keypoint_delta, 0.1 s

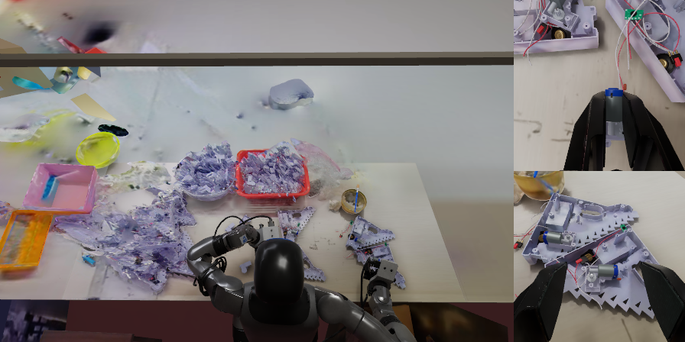R 418 1015 263, 31 46 83, 94 -1 -34, 58. L 38 1047 339, 55 84 3, 7 -1 -100, 11. Camera 1102, -1 84 54, 100 1 0

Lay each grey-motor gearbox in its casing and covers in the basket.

R500500500496501501504500498 L500499500501498511502498488
